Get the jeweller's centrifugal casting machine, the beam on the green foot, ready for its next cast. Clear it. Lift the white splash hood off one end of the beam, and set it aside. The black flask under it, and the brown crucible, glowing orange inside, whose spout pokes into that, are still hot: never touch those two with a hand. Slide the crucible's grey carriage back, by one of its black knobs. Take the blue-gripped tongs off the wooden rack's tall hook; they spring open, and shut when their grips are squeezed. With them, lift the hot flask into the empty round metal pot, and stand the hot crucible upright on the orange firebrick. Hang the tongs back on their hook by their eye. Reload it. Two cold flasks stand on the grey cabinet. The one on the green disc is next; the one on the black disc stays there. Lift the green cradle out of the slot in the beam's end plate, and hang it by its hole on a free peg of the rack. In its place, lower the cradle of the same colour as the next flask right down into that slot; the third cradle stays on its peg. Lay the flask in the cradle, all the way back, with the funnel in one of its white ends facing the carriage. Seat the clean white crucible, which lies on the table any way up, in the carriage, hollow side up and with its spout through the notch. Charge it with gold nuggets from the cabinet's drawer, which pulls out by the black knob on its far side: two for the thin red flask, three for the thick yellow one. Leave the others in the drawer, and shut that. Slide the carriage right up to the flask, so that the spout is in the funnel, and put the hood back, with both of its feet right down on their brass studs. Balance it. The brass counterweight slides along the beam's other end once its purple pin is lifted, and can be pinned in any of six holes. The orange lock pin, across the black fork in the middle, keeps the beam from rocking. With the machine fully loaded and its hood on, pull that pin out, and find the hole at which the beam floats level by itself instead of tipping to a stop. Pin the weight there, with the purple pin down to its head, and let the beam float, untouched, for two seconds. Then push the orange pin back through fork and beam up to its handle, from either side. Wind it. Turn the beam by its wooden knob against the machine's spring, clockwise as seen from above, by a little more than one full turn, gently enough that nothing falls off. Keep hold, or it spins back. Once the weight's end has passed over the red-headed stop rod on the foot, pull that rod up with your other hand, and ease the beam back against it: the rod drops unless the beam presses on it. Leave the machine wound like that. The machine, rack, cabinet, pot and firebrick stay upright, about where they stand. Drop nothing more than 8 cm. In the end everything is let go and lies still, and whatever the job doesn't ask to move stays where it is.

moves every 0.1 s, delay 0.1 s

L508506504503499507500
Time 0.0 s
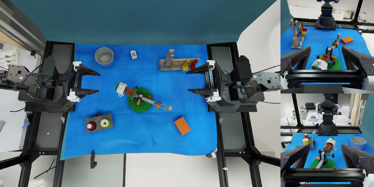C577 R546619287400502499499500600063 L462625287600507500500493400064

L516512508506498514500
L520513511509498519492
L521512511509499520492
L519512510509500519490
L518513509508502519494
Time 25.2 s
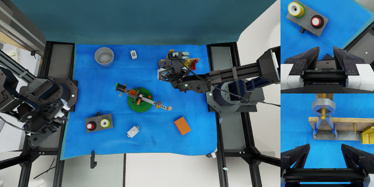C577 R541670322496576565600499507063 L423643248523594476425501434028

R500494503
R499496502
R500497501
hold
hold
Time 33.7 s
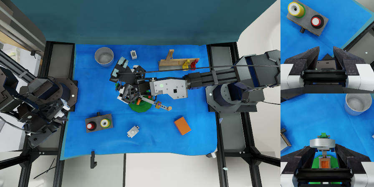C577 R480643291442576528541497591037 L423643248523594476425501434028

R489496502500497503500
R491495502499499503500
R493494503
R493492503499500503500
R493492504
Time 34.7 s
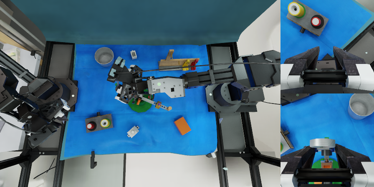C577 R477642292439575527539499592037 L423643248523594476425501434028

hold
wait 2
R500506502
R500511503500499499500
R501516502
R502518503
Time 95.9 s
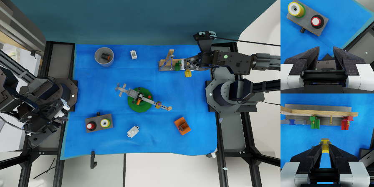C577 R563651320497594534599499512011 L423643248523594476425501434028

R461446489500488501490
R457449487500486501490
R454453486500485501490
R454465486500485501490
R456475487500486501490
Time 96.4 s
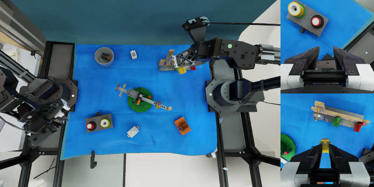C577 R546631315490594533595499532011 L423643248523594476425501434028

R457481488500487501490
R457487487500486502490
R456492487500486502490
R456494486500486502490
R469494489500490502490
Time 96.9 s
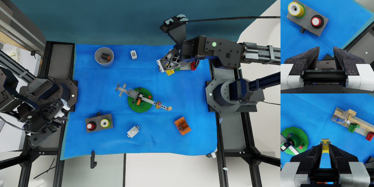C577 R528627311485594530587498550011 L423643248523594476425501434028

R469494488500490502490
R464494488500488502490
R458495486500486502490
R470494489500490503490
R470494488500490503490
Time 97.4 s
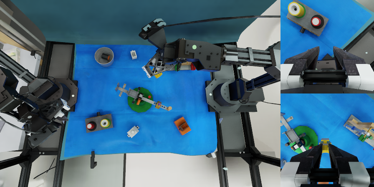C577 R515628307481594527578498562011 L423643248523594476425501434028

R464492488500488503490
R458494485500486503490
R471493488500490503490
R471492487499490503490
R466492487500488502490
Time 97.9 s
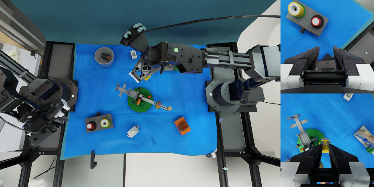C577 R502628304477594524569498573011 L423643248523594476425501434028

R459491485500486503490
R472491487500490503490
R472492487499490503490
R467492487499488503490
R460493484499486503490
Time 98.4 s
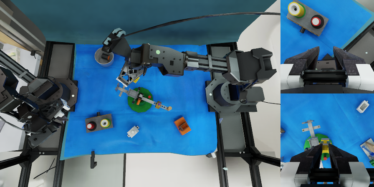C577 R487629301473594519554498584011 L423643248523594476425501434028

R463502484500487504490
R468512484499489503490
R472514486499490503490
R482505489499493503490
R491502491500496504490
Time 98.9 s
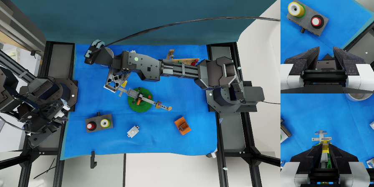C577 R474638297471595515542499591011 L423643248523594476425501434028

R495503492500497504490
R497504493500497504490
R499496492500497505490
R500489492499498505490
R499486493499499505490
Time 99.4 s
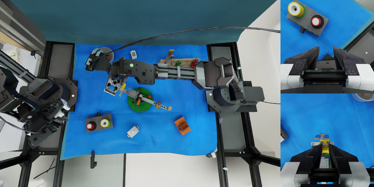C577 R473648297472595514540498592011 L423643248523594476425501434028

R499486494499499505490
R499485494500499505490
R499485493500499505490
R499486494499499505490
R500484493499499505490
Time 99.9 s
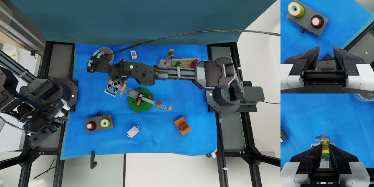C577 R472651297471595514539498592011 L423643248523594476425501434028

R500482494500499505490
R500482494500499504490
R500482493499499504490
R500482493499499504490
R500481493499499504490
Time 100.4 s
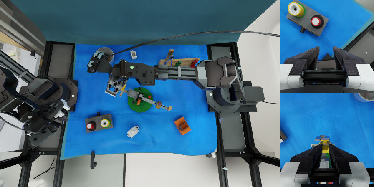C577 R472651297470594514539498592011 L423643248523594476425501434028

R500484494500499503490
R500490495
R500493498
R500494501
R500496501
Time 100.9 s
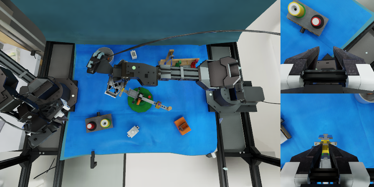C577 R472647295468594514538500592011 L423643248523594476425501434028

R500498503
R499498503
R499499502
hold
R499499502
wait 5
R499502500
R499506500
R499507500
R500510500
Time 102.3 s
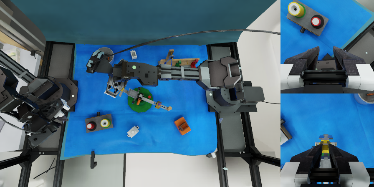C577 R472646295467593513538500592011 L423643248523594476425501434028

R499510503
R496508503
R497508503
R498512504
R500514503
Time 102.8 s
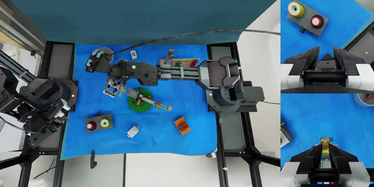C577 R471646295465593514539501592011 L423643248523594476425501434028

R501515502
R500516501
R501516499
R501518500
R502521500
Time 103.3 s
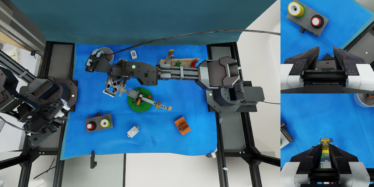C577 R470646295465593514539501592011 L423643248523594476425501434028

R502523501500500497490
R503521500500500497490
R503518500500500497490
R503517500500500496490
R503520500500500495490
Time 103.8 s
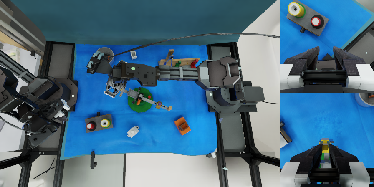C577 R470649295465593514538501592011 L423643248523594476425501434028

R503521500500500496490
R503522500499500496490
R503526500499500495490
R503527501499500494490
R504529500499500494490
R504531500499500493490
R504532500499500493490
R504531500500500493490
R504531500500500493490
R504532500499500493490
R504532499499500493490
R504532500500500493490
R504531500500500493490
R504532499499500493490
R504532498499500493490
R504532500500500493490
R505525500500500493490
R504518499499500493490
